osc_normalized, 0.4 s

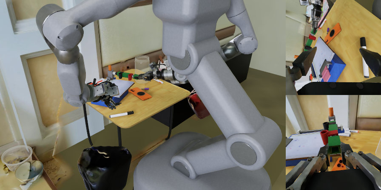R 403 -76 120, 89 39 -25, 40 -91 1, 24. L 268 175 140, 21 -88 -43, -57 24 -78, 88. Camera -568 827 713, 62 -62 -48, -70 -71 0

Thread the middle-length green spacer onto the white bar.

[0.007, 0.000, -0.008, 0.000, 0.000, 0.000, 1.00, 0.000, 0.000, 0.000, 0.000, 0.000, 0.000, -1.00]
